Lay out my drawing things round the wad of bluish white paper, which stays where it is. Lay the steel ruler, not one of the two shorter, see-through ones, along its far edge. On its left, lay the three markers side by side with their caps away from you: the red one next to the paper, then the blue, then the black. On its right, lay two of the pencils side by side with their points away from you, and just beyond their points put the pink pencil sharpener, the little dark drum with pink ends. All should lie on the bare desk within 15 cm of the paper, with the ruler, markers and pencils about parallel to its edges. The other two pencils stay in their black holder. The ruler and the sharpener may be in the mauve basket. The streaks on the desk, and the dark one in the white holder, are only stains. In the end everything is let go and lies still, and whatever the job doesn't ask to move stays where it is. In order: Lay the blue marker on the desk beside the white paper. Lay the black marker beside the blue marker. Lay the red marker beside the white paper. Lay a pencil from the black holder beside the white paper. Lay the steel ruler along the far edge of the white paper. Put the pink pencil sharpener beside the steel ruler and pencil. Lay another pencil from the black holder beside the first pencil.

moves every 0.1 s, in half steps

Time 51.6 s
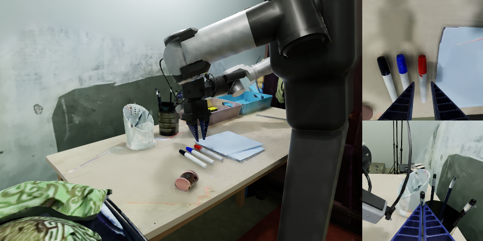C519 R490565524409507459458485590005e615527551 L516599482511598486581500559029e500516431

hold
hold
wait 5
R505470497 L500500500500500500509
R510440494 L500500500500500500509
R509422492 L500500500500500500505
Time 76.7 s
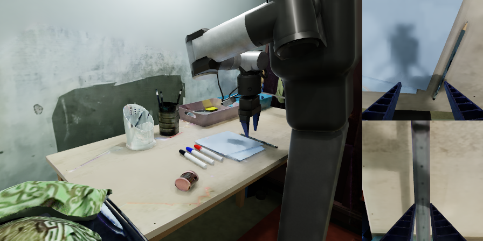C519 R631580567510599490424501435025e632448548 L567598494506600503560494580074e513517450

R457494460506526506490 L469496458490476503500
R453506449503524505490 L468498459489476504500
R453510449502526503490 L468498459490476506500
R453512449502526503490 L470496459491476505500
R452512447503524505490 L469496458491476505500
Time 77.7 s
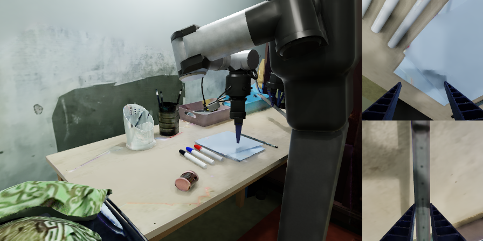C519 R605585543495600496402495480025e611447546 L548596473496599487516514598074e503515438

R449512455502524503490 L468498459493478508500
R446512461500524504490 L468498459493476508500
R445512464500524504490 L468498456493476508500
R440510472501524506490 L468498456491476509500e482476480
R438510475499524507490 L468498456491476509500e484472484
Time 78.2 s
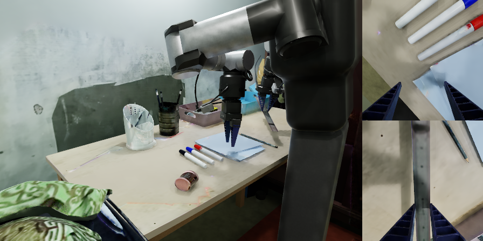C519 R590587535490599499401490505025e600451545 L539595462491597479491520598074e498512431

R434510484499524507490 L464498461494478510500
R431510491499524507490 L468498459494476510500
R429510496499524507490e480518502 L467498457492476511500
R428510499499524507490e484520504 L467498457492476511500
R426508498499526510490 L468498456495476512500e486474480
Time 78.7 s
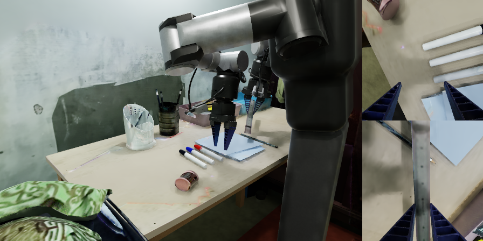C519 R575589533484599501405485526025e594455544 L530595453487595473469522593074e495509425

R427508500500526509490 L468498456495478512500e487472482
R428510499498526508490 L466496460495478512500
R427510500498524508490e482524501 L468498459495476512500
R428510499498524508490e488528507 L468498456494478515500
R426508498496526509490 L467498457494478515500e492480482
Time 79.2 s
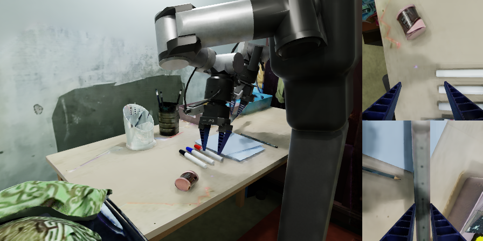C519 R555592534477597505417478551025e587461543 L520594441481592465445520581074e492504418

R426510498496526509490 L468498459496478514500e492476482
R426510498496524509490e484532504 L466498460497478515500
R427510497496524509490e491538512 L468498459497478515500
R427508500494528510490 L467498457497478515500
R429510496496526509490 L467498457497478515500
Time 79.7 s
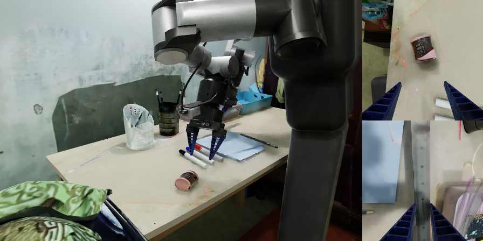C519 R536594534471595508434474570025e583468543 L510593431476588459427512567074e491500412

R432510497496524509490 L469498458496480514500e496482484
R460506497497514506490e503538517 L483500473498488508500e496480497
R472518500497508504490e506548522 L480498477498488508500
R473532497497510502490 L476498470497484511500
R479526496499508503490 L478498473496486509500
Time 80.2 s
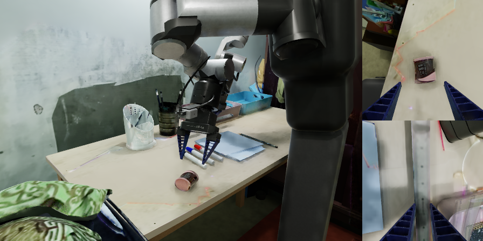C519 R526598535468594510443473578025e581477544 L505592424474585454418505557074e490497409

R491524496e505542513 L486500480497490506500
R498526497e513544518 L490500483498492505500
R499524498 L491500484498494505500
R498518497 L492500486497494504500
R498514497 L494502490499494503500
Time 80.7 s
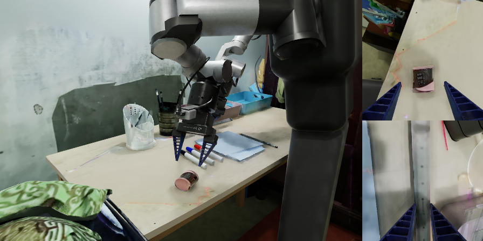C519 R525603535467594511445472578025e582485547 L501592421473583451414502550074e490497407

R499512494e515534514 L496502489
R498512497e520540519 L496502489499496503500
R499514498 L497500490
R499512498 L495500491498496501500
R498508497 L499500494
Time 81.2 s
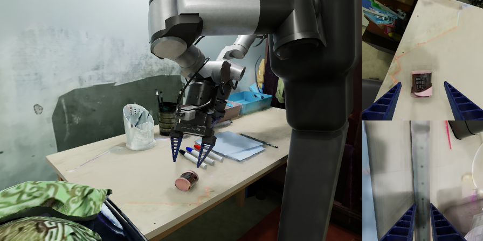C519 R525606535467594511445472578025e584490549 L500592419473582450412500548074e490496405

R499504494e505512504 L500502496
R498502497e506512503 L503502496
L503502496
L503502496
hold
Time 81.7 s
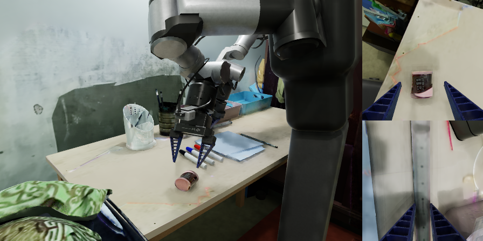C519 R525606534467594510445472578025e585492549 L500592418473582450412500547074e490497405

hold
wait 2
R502498499499502498516 L504524503
R502498499499502498516 L506544506500498500500
R497496499501500502513 L505540504
R503484498e519506513 L501528502
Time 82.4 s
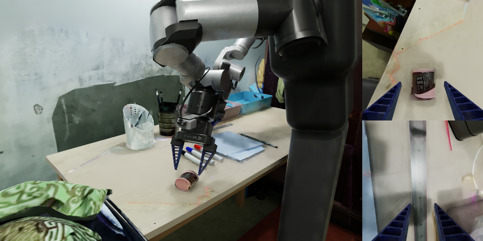C519 R525605534467594511445472579040e585492549 L501599419474582449411500546074e491501408

R510476497e524500519 L501524502
R509478495 L500520500
R509482495 L498516501
R505484497 L498514501
R505486497 L498512501
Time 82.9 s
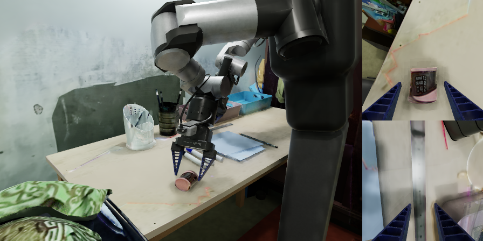C519 R527601534467594511445472579040e589491552 L501603419474582449411500546074e491504409

R505488497e514504508 L500510500
R505488497e517506509 L501510502
R507490496 L499510503e504516495
R505490497 L498508501e503516494
R503496498 L498504501
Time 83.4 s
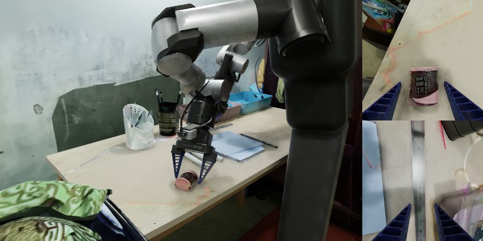C519 R528598534467594511445472579040e591491553 L501605419474582449411501546074e492507408

hold
hold
hold
hold
hold
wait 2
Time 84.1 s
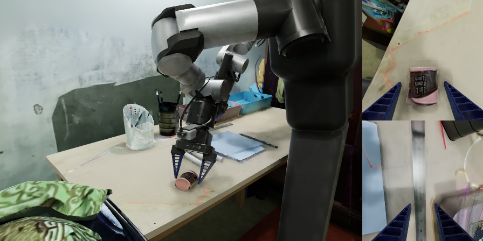C519 R528598534467594511445472579040e591490553 L501606419474582449411500546074e492507408

L500500500500498500460
L500500500500498500460
L502500499500500500460
L502500499500500500460
L502500499500500500460
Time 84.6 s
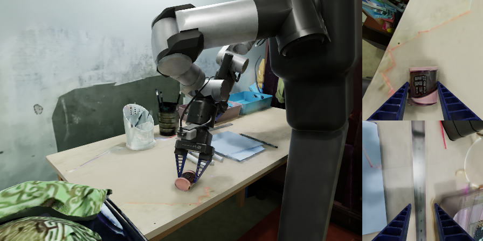C519 R528598534467594511445472579040e591490553 L501606419474582449411500546050e492506408

L500500500500500500460
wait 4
R501454502494502497500 L501456502
R501410502488504495500 L501410502
R498410524489506501500 L507424528504512495490
R511438533491506500500 L515454542507522492490
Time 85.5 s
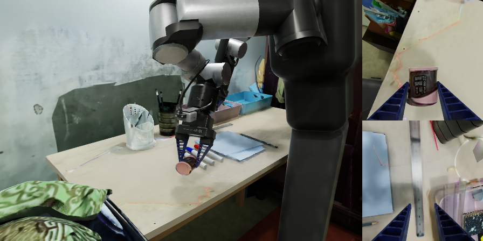C519 R530584535470595504447480582040e597481556 L502592422474583451414502550050e491499407

R524462546492506498500 L523480554507528487490
R527474552492504498500 L525496561507532484490
R529480559492506498500 L529502564509534483490e501486538
R531480559492506498500 L528500562509534483490e501484538
R531480559492506498500 L527500560506534485490
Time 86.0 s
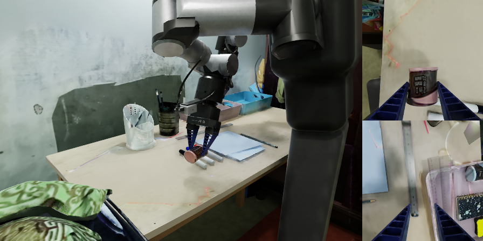C519 R537577548473596497448488585040e610477560 L509591436473590464434510574050e491496415

R532482560492508498500 L530502561507534487490
R533482562494508497500 L527502565509534488490
R532482560494506497500 L527500565509534488490
R531482559492506498500 L527500565508534489490
R533482562492508498500 L527500565508534489490
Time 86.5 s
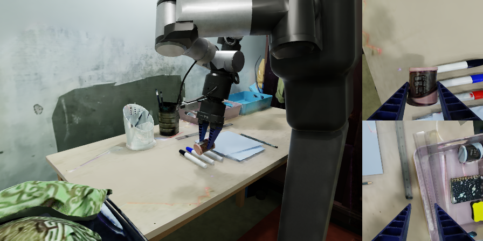C519 R545572562476597490451496587040e619476561 L517592452475594478462511592050e492497423

R533482562494508497500 L527500565509536491490
R534480561494506497500 L527500565509536492490
R521488537 L529500564509534492490
R507498517 L527500565509534492490e508514523
L527500565509536495490e511516524
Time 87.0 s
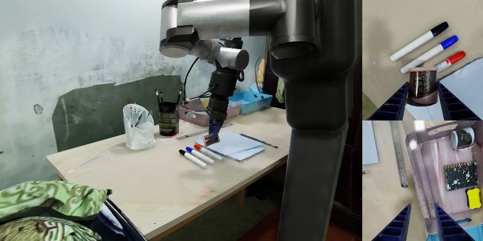C519 R550569571477597488453500588040e623476562 L524592468477597493496506600050e495498430

L530502561509536495490
L530502561510536497490
L526500563510534497490
L528500562508536498490
L527500565510536501490
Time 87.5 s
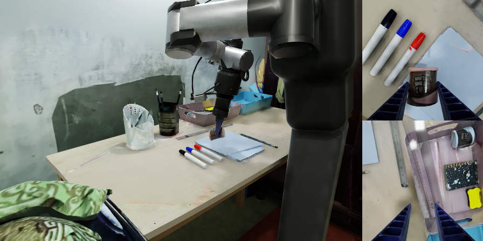C519 R550569571477597488453500588040e623476562 L532593484480598508529498596050e498500438

L529500564510536501490e516514525
L527500560510536501490e514516522
L530500561510534501490
L530502561511534503490
L528500562512536505490
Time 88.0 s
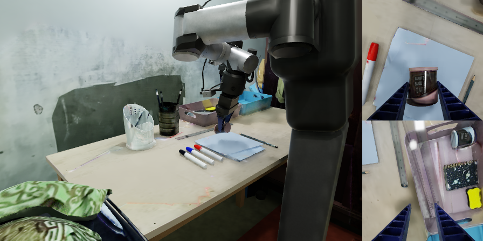C519 R550569571477597488453500588040e623476562 L539593498483596522557492582050e502502444

L527500560510536506490
L527500560510534506490
L527502560511534508490e523512524
L527502560512534509490e523516524
L532500560511532508490
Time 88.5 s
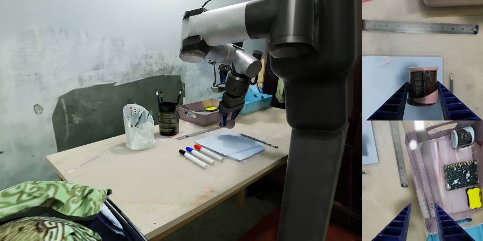C519 R550569571477597488453500588040e623476562 L547594515487592537583490555050e508504451

L530500561510532510490
L528500562511534512490
L527500560511534512490
L524500560512532514490e524514519
L526502559514532513490e525518516
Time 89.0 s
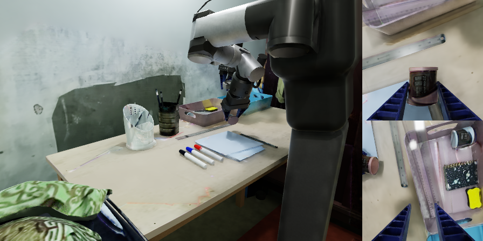C519 R550569571477597488453500588040e623476562 L555594531490586551597496525050e515506458

L530504557512530509490
L514504533506518506490
L508514523505510504490
L509526520505510504490
L510524513502508503490
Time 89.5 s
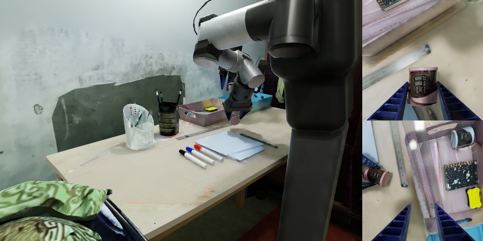C519 R550569571477597488453500588040e623476562 L559597538494582557599499511050e519508460

L501522506
L502522503e505528493
L503522501e503530489
L503516501
L501512502
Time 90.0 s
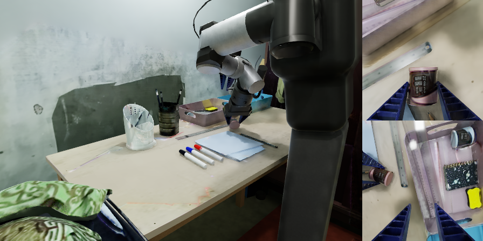C519 R550569571477597488453500588040e623476562 L558603539494582557599500510050e521514459

L501510502
L503512501
L503512501
L503510501
L503506501
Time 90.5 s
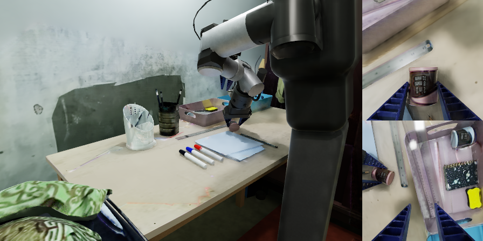C519 R550569571477597488453500588040e623476562 L558605539494582557599500510050e522515459

Le499510494
Le499510494
hold
hold
hold
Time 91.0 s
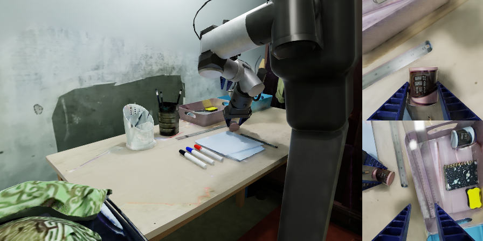C519 R550569571477597488453500588040e623476562 L559605539494582557600501510050e522516459

L502496499500502500515
L502492499500502500515
L498456501500500500512
L497420504
L481420506508496502500
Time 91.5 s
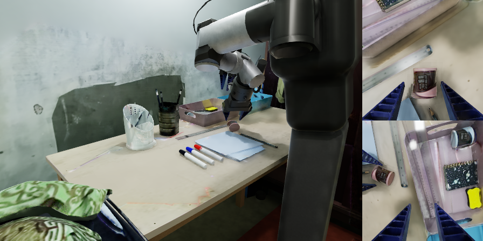C519 R550569571477597488453500588040e623476562 L557596539493582557599501511063e519512458

L466440501513492507500e470490480
L450460493512488509500e472506474
L448472493514486508500
L441476492516484512500
L441478489516486512500
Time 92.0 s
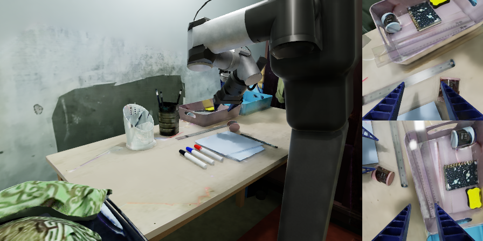C519 R550569571477597488453500588040e623476562 L544586538479573565597508523063e512511453

L444480490515486510500
L441480489515484510500
L441478489516486512500
L440478490516486512500e483520470
L441480489515486510500e485522469
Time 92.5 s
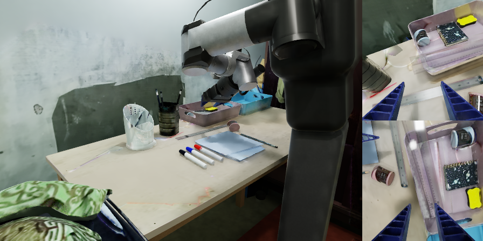C519 R550569571477597488453500588040e623476562 L527580536462559571592514537063e508513447

L441480489517486509500
L441476492518486511500
L440480490518486511500
L440478490518486511500
L436480488515486510500
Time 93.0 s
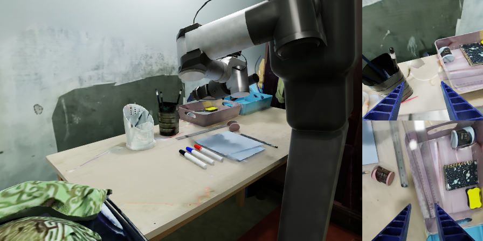C519 R550569571477597488453500588040e623476562 L510573534446541574584515553063e505516441

L442482491515488510500
L452484492514490508500e497520479
L462490494510492506500e498520480
L476494495506494503500
L480492497505494504500
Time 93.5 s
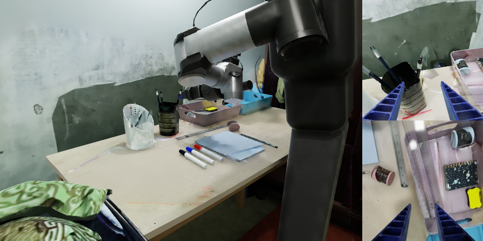C519 R550569571477597488453500588040e623476562 L500569533439530573579514560063e504519437

L480492497506494503500
L481494499505496502500
L485496497504498503500
L486494499504498503500
L489498497504498503500
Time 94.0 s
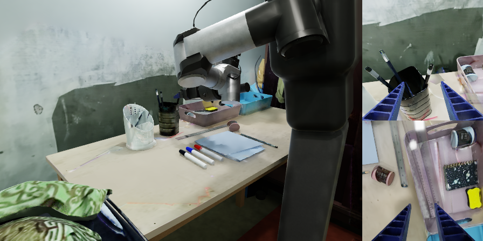C519 R550569571477597488453500588040e623476562 L496568532436525572577513563063e504519436

L487496498
L487498498503496501500
L488496500
L497496502
hold
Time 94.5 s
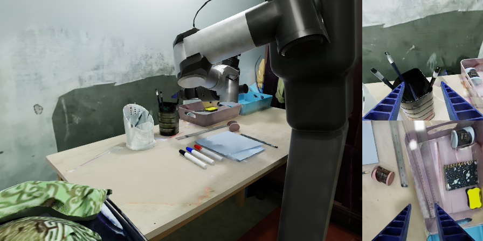C519 R550569571477597488453500588040e623476562 L493567532434524572575513565063e504520436

hold
hold
L513498495505502513467
L526500490508506527467
L532514484506506527480
L523510487506504522500
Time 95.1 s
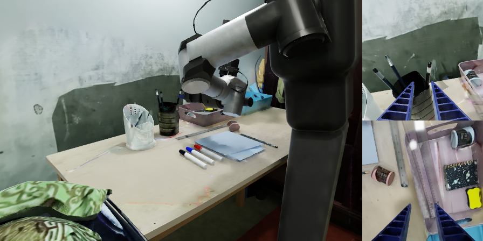C519 R550569571477597488453500588040e623476562 L498566530434508575574522563030e507525436

L518508492503502517500
L510506494500502509500e514532483
L509504495502502508500e511534475
L506506490502500508500
L510504494501502511500
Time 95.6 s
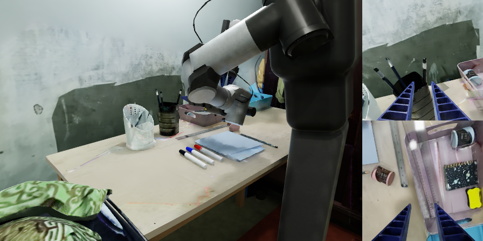C519 R550569571477597488453500588040e623476562 L501567529435501576573527562030e510530434

L511502496501502511500
L511504496503502510500e516528484
L511504496503502510500e516532480
L503508494
hold
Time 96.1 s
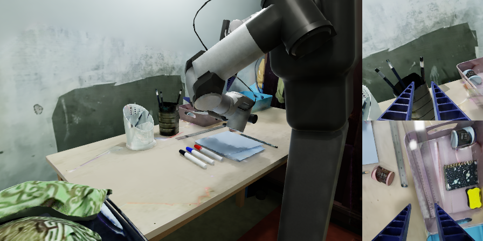C519 R550569571477597488453500588040e623476562 L503568528436494577572532562030e513535432

hold
hold
L488498516
L479496528503500501500
L474494528
L486498515
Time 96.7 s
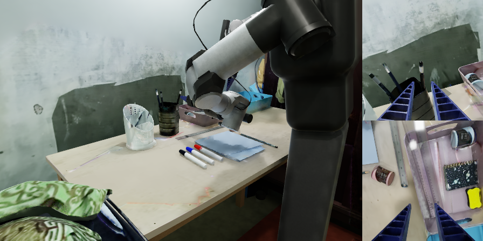C519 R550569571477597488453500588040e623476562 L500567532437493577572531562030e513535434

L488496511502500499500
L488498516
L488496516503500501500e504504500
L491496512e503506498
L491502508
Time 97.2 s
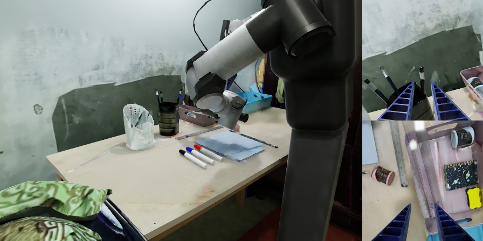C519 R550569571477597488453500588040e623476562 L497567535437491577572530563030e514535435

L491500509
L493498508
L491496509502502499500
L495498507
L495498503
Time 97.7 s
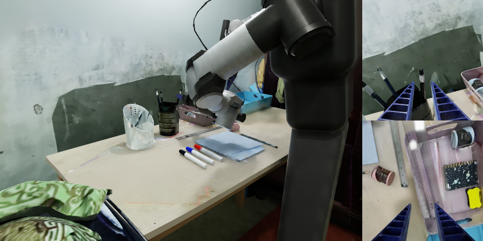C519 R550569571477597488453500588040e623476562 L496567537437492577572530562030e514534435

hold
hold
hold
L500498500503500501470
L500498500500500500470
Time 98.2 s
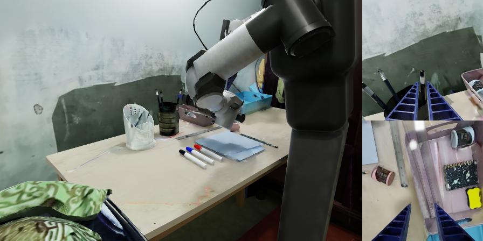C519 R550569571477597488453500588040e623476562 L495566537437491577572530562010e514534435

L502502499500500500484
hold
hold
hold
hold
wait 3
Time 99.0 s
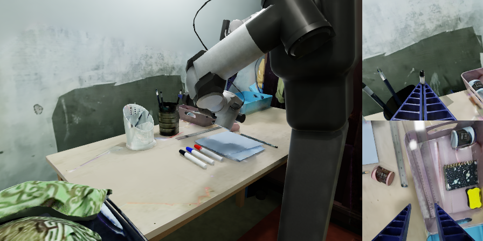C519 R550569571477597488453500588040e623476562 L495566537437490577572530562005e514534435

L508472502
L516444507
L519424514
L511452508
R498500497499502503500 L513454507
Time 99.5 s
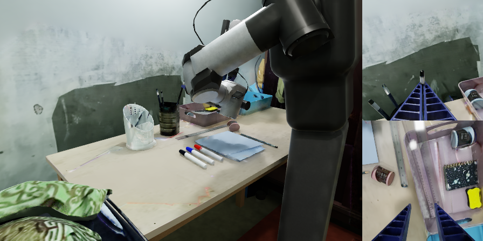C519 R550569571477597488454500589040e623476562 L499556538437491577572530562005e511530436

R496498493 L514440508
R497498490499502503500 L521422513
R497498495 L510454506
R495496487499502507500 L511454508e498496501
R492496477497506511500 L514440508e497494504
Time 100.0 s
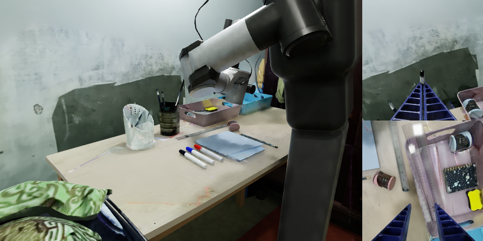C519 R549569568472595487457499590040e626475561 L503542540437491577572530562005e509527438

R493496472495506512500 L521428509
R496498484498502508500 L512456505
R492496473497506511500 L512466505505502493496
R483492457495512519500 L513466502503502485496
R484492447492512523500 L511478499507504475496
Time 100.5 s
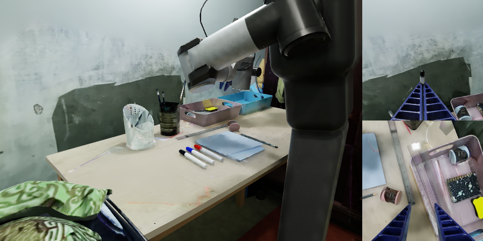C519 R546567561458590487465497594040e632474561 L507532541438495578575522562005e508525439

R488494447492512523500 L505502493509504467496e501522477
R487494445491512521500 L501520490508504466496e502528471
R487494443491510521500 L501520490508504466496
R487494445494510522500 L501518490508502466496
R487494445493512520500 L502516492507502464496
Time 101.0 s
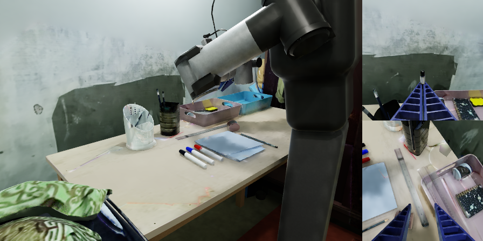C519 R541564550440579488477497597040e640473560 L508536539440507580580496560005e508529433

R487494443491512521500 L502518492507502464496
R487494445492510523500 L501516490508500466496
R485500449494508517500 L503518489506500467496
R477506455494506515500 L501516490506500467496
R472516467496502509500 L501514490506498467496e508522477
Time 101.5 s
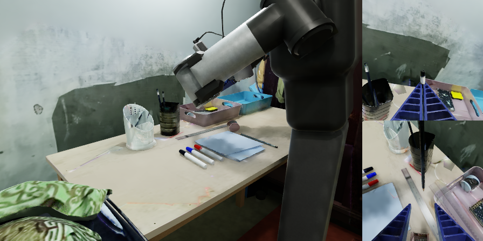C519 R536564537425565491488499599040e641479561 L509543536446522581573464559005e508533427

R476522481 L501512493505498472496e510522481
R479518491498502501500 L502510495503498477496
R481514495 L500506496505498484496
R484512495 L501502497504500486496
R486510499 L501504497503500489496
